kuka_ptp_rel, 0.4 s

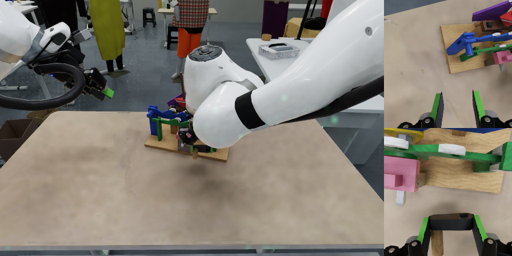R joints 58 2 -16 -128 -15 138 62, 432 -47 86, 25 -4 -97, -11 -99 2, 56. L joints 17 -21 -21 -135 -52 128 45, 512 255 235, 32 -55 -78, -38 -82 43, 41. Camera -75 5 557, 79 -3 -61, -2 -100 2

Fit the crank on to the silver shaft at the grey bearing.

R: PTP_REL {A1 1.43, A2 5.18, A3 1.56, A4 6.80, A5 1.39, A6 -2.28, A7 6.26}
R: GRIP(16.5)
L: GRIP(40.2)
